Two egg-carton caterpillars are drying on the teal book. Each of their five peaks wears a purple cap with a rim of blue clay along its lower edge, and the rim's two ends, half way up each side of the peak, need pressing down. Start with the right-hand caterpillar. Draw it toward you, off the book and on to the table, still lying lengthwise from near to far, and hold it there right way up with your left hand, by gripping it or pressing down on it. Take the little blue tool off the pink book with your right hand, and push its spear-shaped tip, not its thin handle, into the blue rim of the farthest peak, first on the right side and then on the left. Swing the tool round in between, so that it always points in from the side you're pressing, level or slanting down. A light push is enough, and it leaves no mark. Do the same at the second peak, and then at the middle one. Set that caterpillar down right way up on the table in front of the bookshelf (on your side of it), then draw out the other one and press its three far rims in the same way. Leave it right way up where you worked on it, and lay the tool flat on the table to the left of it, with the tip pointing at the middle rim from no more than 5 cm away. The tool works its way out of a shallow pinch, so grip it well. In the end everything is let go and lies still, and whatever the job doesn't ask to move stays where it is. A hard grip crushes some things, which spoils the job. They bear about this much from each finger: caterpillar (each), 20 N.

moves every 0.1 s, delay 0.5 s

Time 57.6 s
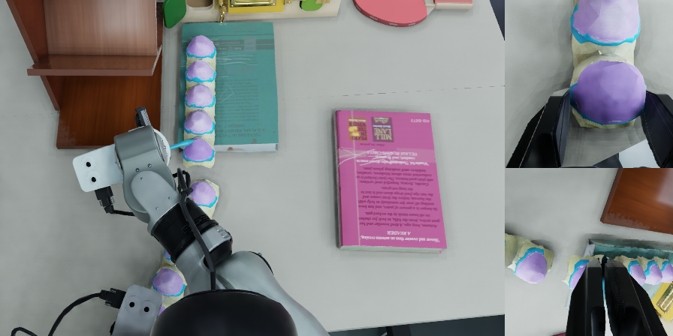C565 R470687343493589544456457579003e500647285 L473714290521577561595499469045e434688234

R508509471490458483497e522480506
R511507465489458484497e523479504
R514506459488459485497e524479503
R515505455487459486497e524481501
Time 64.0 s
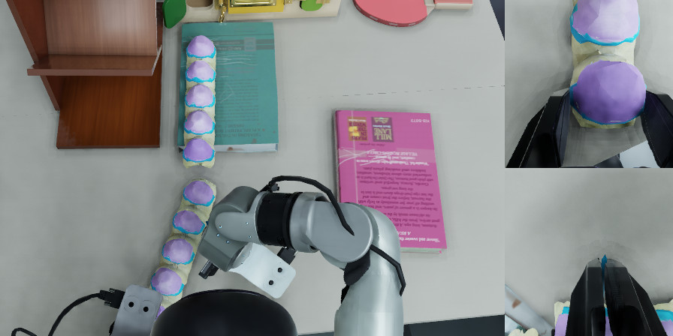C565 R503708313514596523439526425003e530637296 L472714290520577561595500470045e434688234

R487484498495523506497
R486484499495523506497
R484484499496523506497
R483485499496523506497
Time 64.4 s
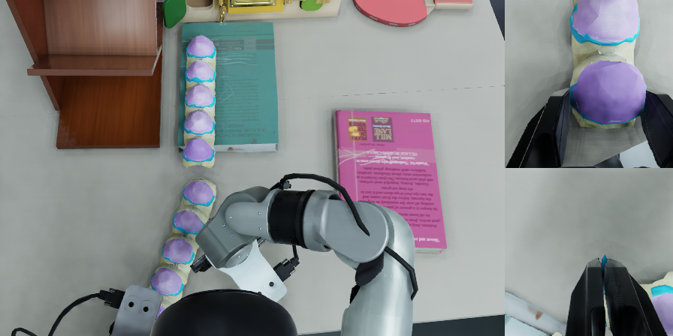C565 R501704310511598516419518444003e532635295 L472714290520577561595500470045e434688234

R483487500496523507497
R482488501496523507497
R481489501496522507497
R479491502496522507497
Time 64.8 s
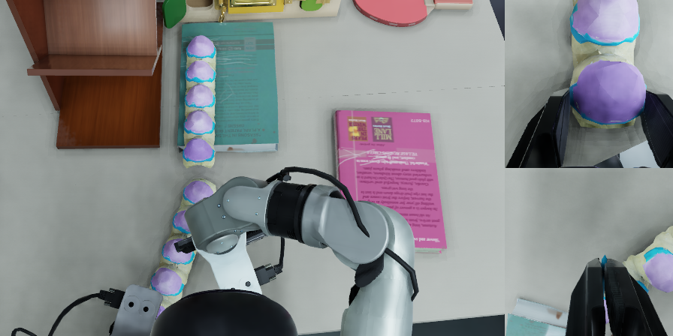C565 R496698311508599510406511468003e531633295 L472714290520577561595500470045e434688234

R480492503496523506497
R479494504497523506497
R479495504497523507497
R479498504497523507497
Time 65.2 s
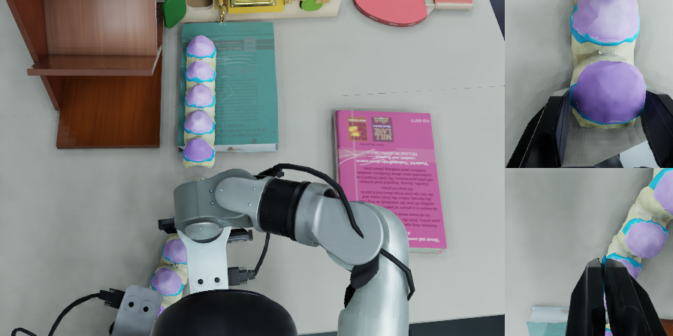C565 R489695311502600505400503495003e528632294 L472714290520577561595500470045e434688234

R479499505497524507497
R479502505497524507497
R480504506497524507497
R480506506498523507497
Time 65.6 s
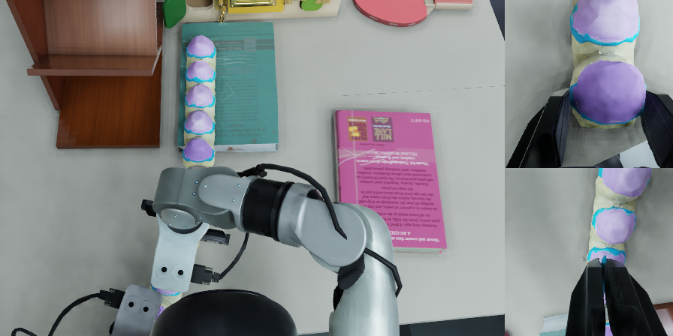C565 R482694313497600503403497522003e524633294 L472714290520577561595500470045e434688234

R481507507498524507497
R481509506498523507497
R483509508498524507497
R484510508498524507497
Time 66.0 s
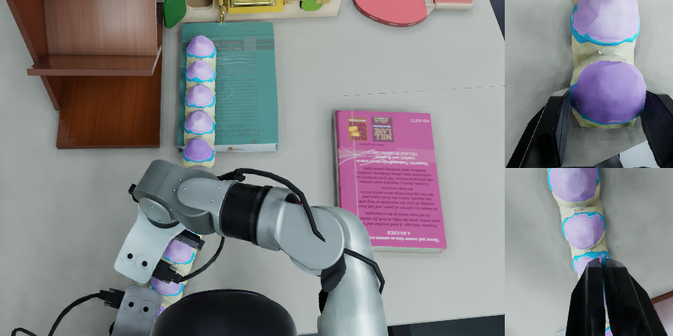C565 R475695314491600502413491548003e519635294 L472714290520577561595500470045e434688234

R485511509499524508497
R486511510499524508497
R487511510499523507497
R492511511499523507497
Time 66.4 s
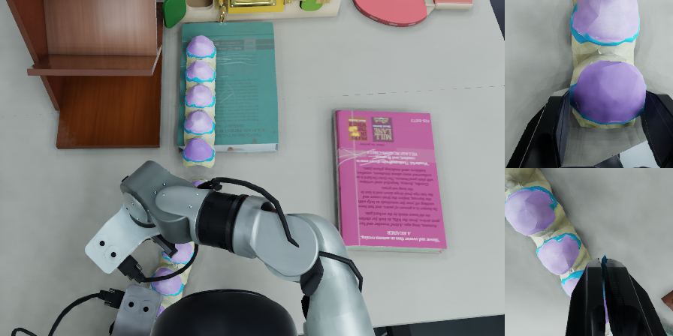C565 R467699316484599505433486573003e512640292 L472714290520577561595500470045e434688234

R497512510499522507497
R501508509500516505497
R502505507500514504497
R503503508500514504497
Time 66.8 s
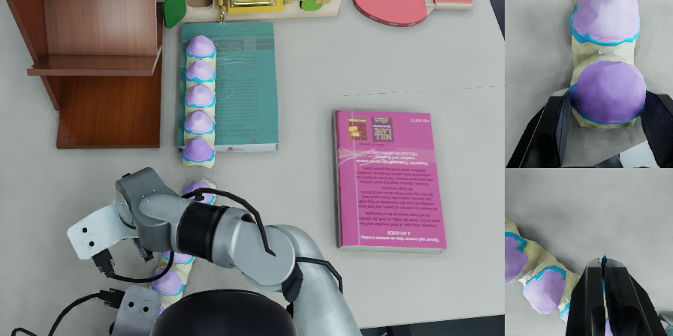C565 R462703317478597508454483587003e508645291 L472714290520577561595500470045e434688234

R503503507499513504497
R505502506499512504497
R507502505499512504497
R508502504498511503497
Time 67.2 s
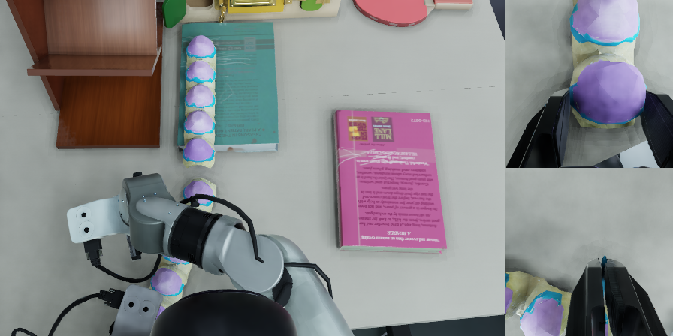C565 R461706321475596514476480595003e506648290 L472714290520577561595500470045e434688234

R510502502498507501497
R511503500498504499497
R509504498
R508504499
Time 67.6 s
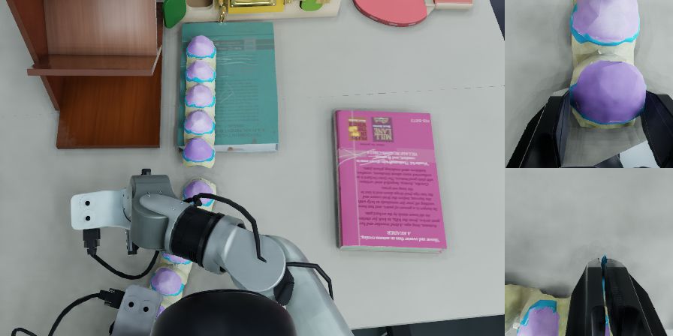C565 R461706323471594518492479597003e507649290 L472714290520577561595500470045e434688234

R507504500
R507504500
R507504500
R506504500
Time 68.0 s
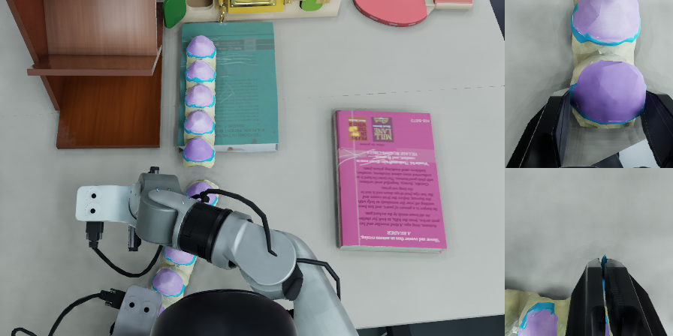C565 R462706324470593520498479598003e509649291 L473714289521577560595499469045e434688234

R506504500
R506504500
R500501495499495498497
R494498491500489498497
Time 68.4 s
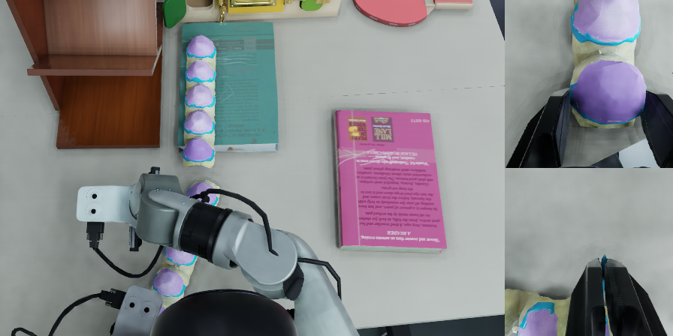C565 R463706324470593519498479598003e509649291 L473714289521577560595499469045e434688234

R491493488501482497497
R490488488502478497497
R495485490503475498497
R501485492504474498497
R506486491503474498497
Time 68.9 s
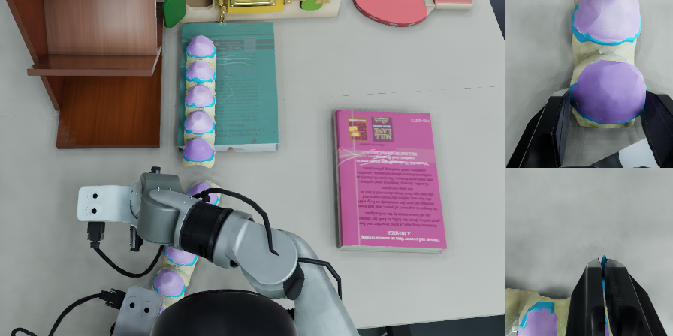C565 R463706323471594518495480598003e509648292 L473714289521577560595499468045e434688234

R507485490503474498497
R508486488503473499497
R509486488503473499497
R509487486503472498497
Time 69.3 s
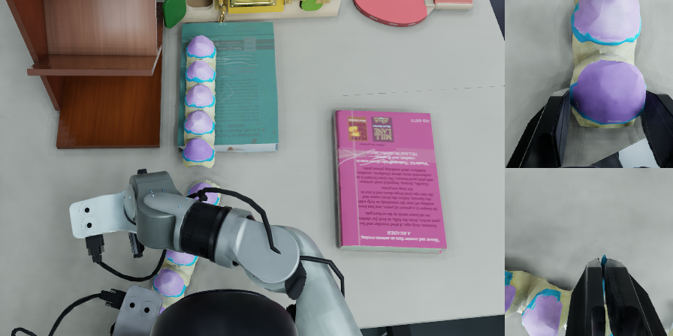C565 R463701320471595512467479592003e512644293 L473714289521577560595499468045e434688234

R509488486503473498497
R511490486503473498497
R513491486503473498497
R513492485503473498497
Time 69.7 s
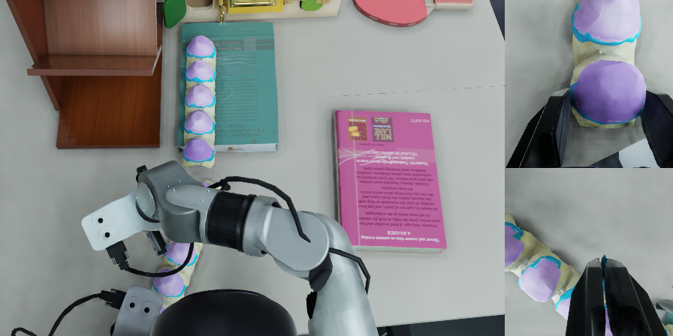C565 R468698318471595507446478581003e519640295 L473714289521577560595499468045e434688234

R513494484503473498497
R513496483503473498497
R514497483503473498497
R514500482503473498497
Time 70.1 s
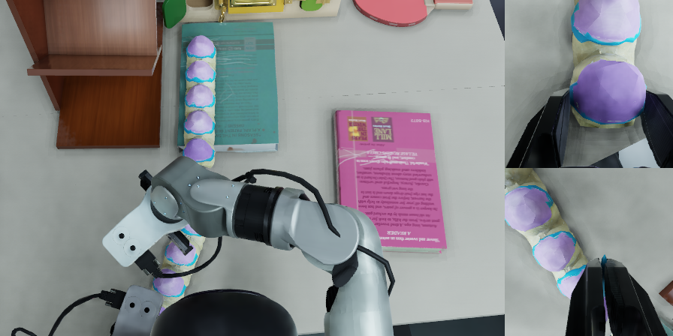C565 R473694315473596502425478562003e525637295 L473714289521577560595499468045e434688234

R515502482503474498497
R515505482503474497497
R515507482503474497497
R514510481503473497497
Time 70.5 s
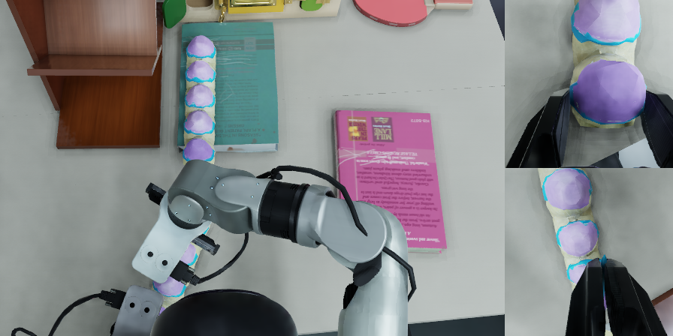C565 R479693311476597498410478538003e531635295 L473714289521577560595499468045e434688234

R515511481503474498497
R514513481502474497497
R514514482502474497497
R513515483502474497497
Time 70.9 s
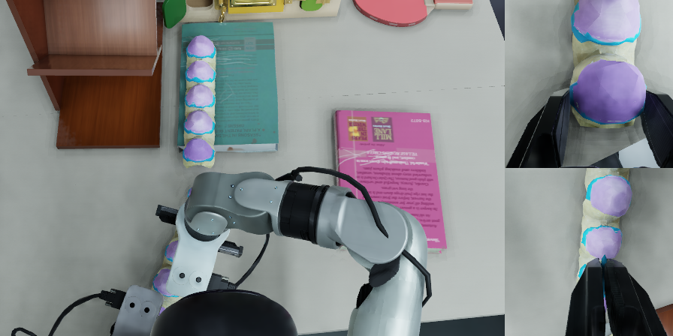C565 R486695307480598496402481511003e536634295 L473714289521577560595499468045e434688234

R514515483502474497497
R514515485503475496497
R513515486503475496497
R510516490502475496497
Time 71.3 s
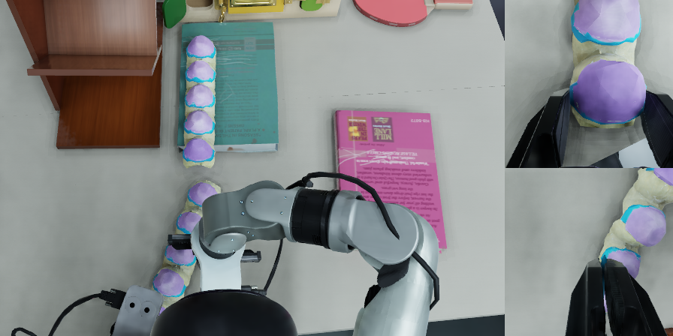C565 R491700302485599495403484482003e539635295 L473714289521577560595499468045e434688234

R507516493502474496497
R505510495501482497497
R504506502501484496497
R502504504501483496497
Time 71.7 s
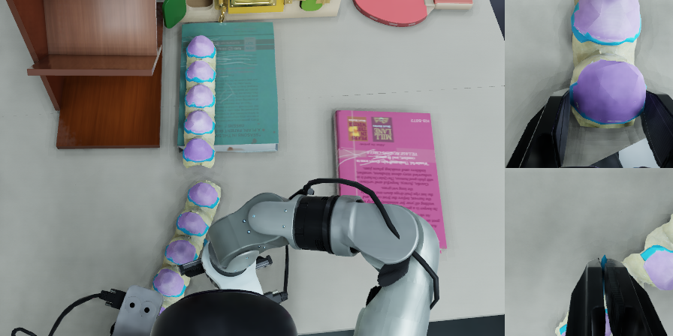C565 R496705299490599496411490456003e539637295 L473714289521577560595499468045e434688234

R503503505501485496497
R503501505501487497497
R501499505500487498497
R500499506500487498497
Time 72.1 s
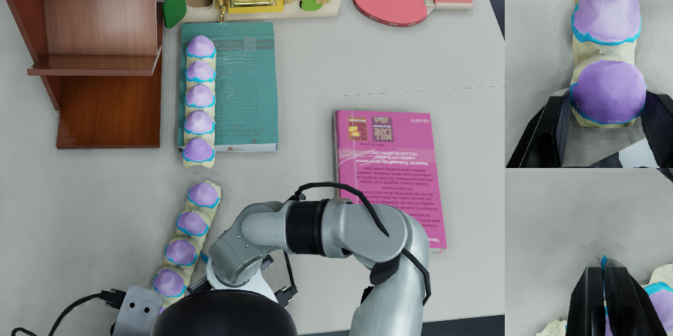C565 R497709298494600497423494436003e537639296 L473714289521577560595499468045e434688234

R499498505500491498497
R497498503500495499497
R496498501
R496498500
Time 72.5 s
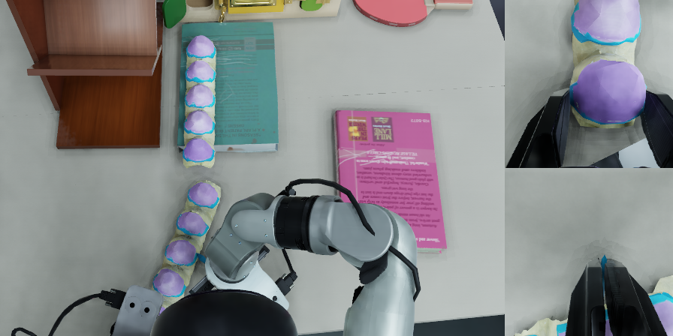C565 R497711300498600498434497425003e534640296 L473714289521577560595499468045e434688234

R497498499
R497498499
R497498499
R497498499
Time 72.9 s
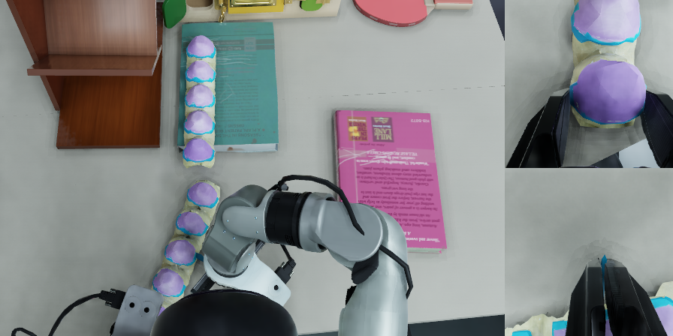C565 R497711302500600498440499420003e532640296 L473714289520577560595499469045e434688234

R497498499
R497498499
R498499499
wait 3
R503498492499506500497
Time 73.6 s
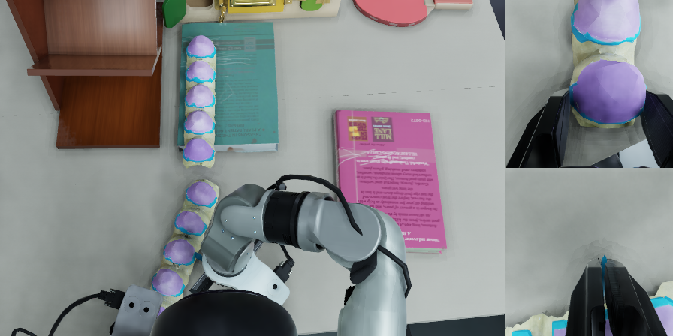C565 R497711302500600498440499420003e531640296 L473714290520577561595499469045e434688234

R506496486498513501497
R507493483496519501497
R508493484494521499497
R501491491494522499497
R496490497494523499497
R493489502494524499497
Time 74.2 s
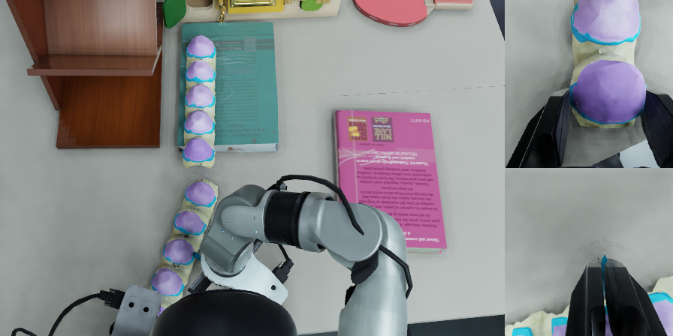C565 R496709301496600498435496424003e533639296 L472714290520577561595500469045e434688234

R492488505494525499497
R490487507494525500497
R489487508494524500497
R488488509494524500497
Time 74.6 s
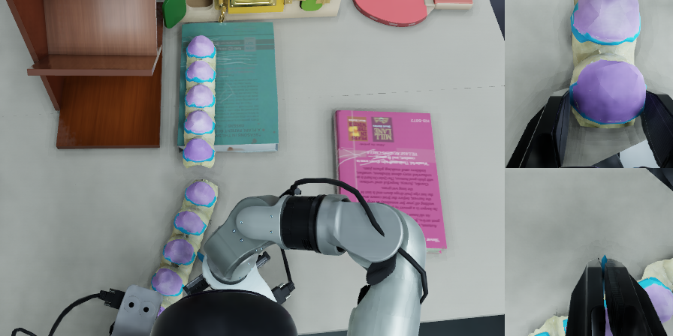C565 R495705298494600494418492443003e536637295 L472714290520577561595500469045e434688234

R486488510495524500497
R485489510495524500497
R484490510495524500497
R484491510494524501497
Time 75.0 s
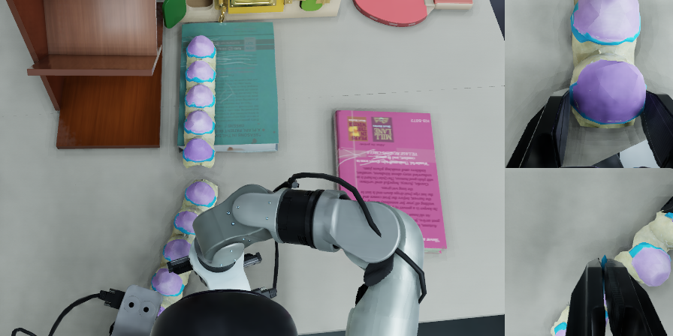C565 R490700300490599490404488473003e533635295 L472714290520577561595500469045e434688234

R483492510494525501497
R483493509495525501497
R483495509495524500497
R483497509495524500497
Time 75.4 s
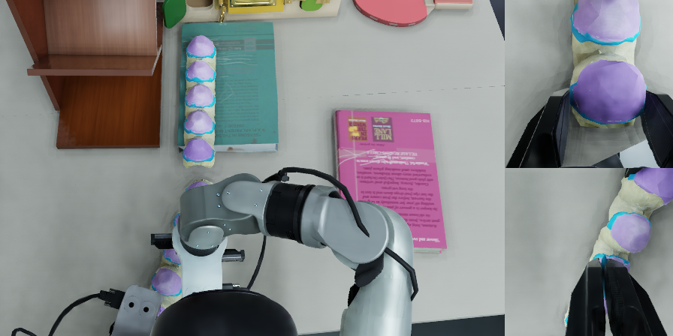C565 R483696304486598489401487501003e530634295 L472714290520577561595500469045e434688234

R482499508495525501497
R484500508495525501497
R484501507496525501497
R483503507496525501497
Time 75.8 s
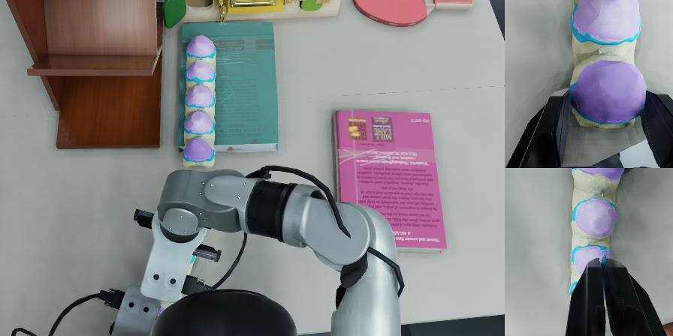C565 R475695306482598489406486530003e524634295 L472714290520577561595500469045e434688234

R484505507496525501497
R484507506495525501497
R486508506495525501497
R488509506496525501497
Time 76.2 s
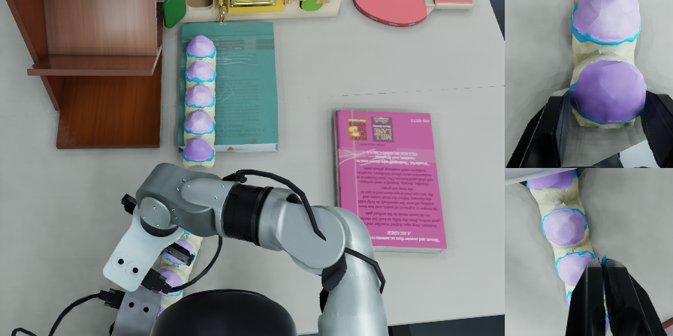C565 R469695307478597489416487553003e519636294 L472714290520577561595500469045e434688234

R489510506496525501497
R490511505496525501497
R491511506496526501497
R496512507496526501497
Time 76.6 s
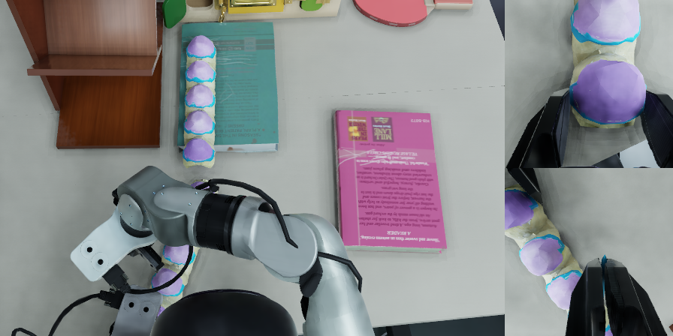C565 R462697308475596492435489575003e512638292 L472714290520577561595500469045e434688234

R500513508496525502497
R505511510496524502497
R507509510497521501497
R507506509498516500497
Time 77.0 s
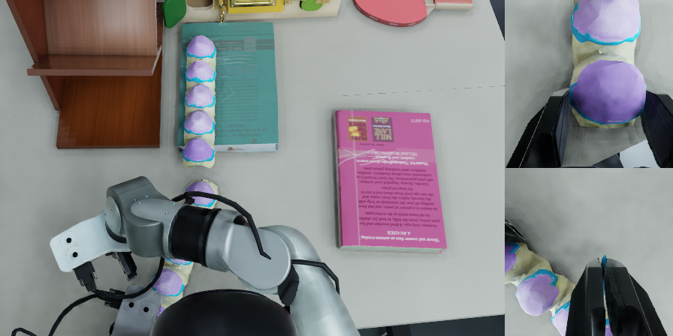C565 R456701308472596497462492592003e506643290 L472714290520577561595500469045e434688234

R507504507498513500497
R508503507498512501497
R508503507497512501497
R509502506498508501497
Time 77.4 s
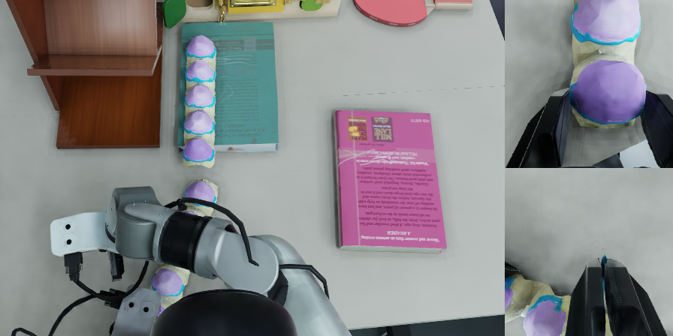C565 R457705310470595501486494599003e505646289 L472714290520577561595500469045e434688234

R508502503499503500497
R507502501
R507503501
R506503502
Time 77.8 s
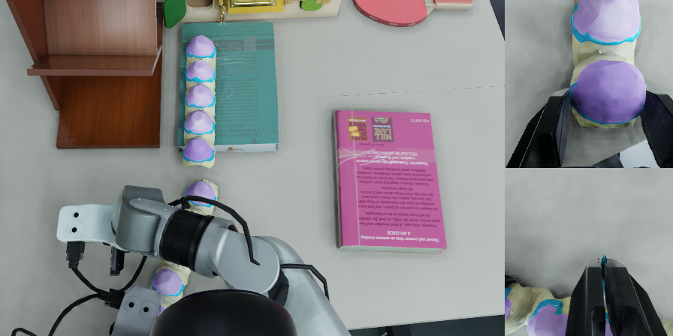C565 R458705313469595504503497600003e505647289 L472714290520577561595500469045e434688234

R505503502
R505503502
R506503503
R505503503
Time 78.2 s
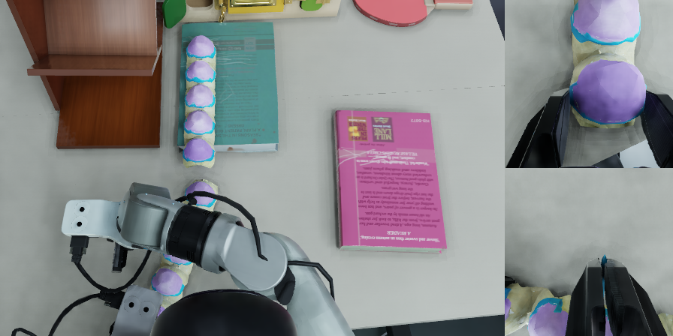C565 R459705312468595504503497600003e506647290 L472714290520577561595500469045e434688234

R505503502
R505502502
R504502502
R504502502
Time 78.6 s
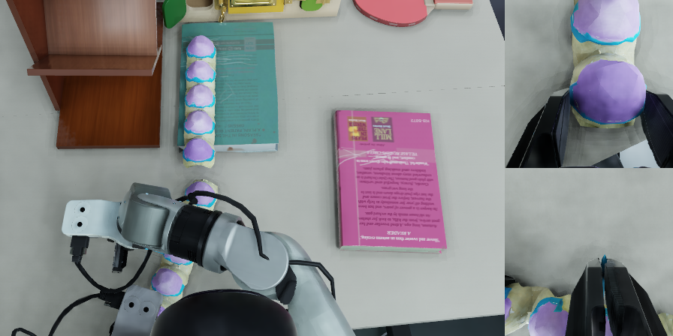C565 R459705312468595503503497600003e507647290 L473714290520577561595500469045e434688234

R498499499502496498497
R491495496504490498497
R491491497506484497497
R491487499507480498497
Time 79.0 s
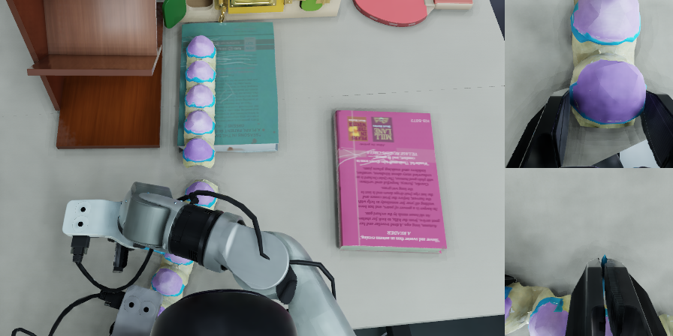C565 R459705312468595503503498600003e506647290 L473714290520577561595500469045e434688234

R498487500507477499497
R506489500507475499497
R513489502507475498497 Le494496502
R514489502507474497497 Le494496503
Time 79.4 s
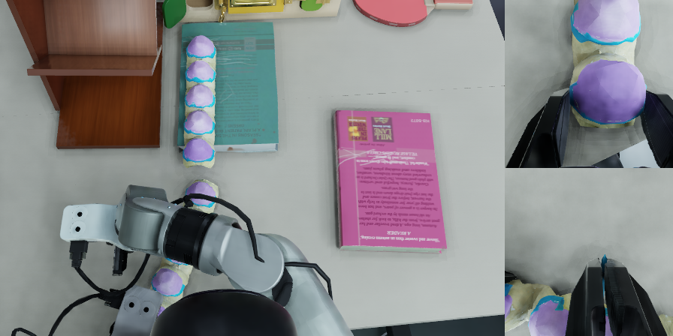C565 R458705312471596504495495600003e506645290 L473714290520577561595499469045e434688234

R515489502506474497497
R516489503506474497497
R518489504506475496497
R519489504507474496497
